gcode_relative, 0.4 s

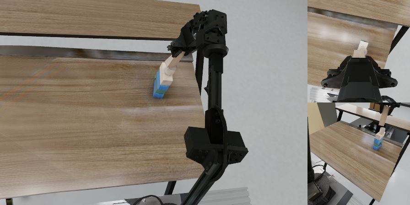R 401 -45 235, 19 6 -98, 22 -98 -1, 28. Camera -2 249 797, 40 -31 -86, -13 -95 28

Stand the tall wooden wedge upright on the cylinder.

G91 G1 X3.1 Y-3.4 Z-6.8 A-0.1 B-0.5 C-3.9 S14.9
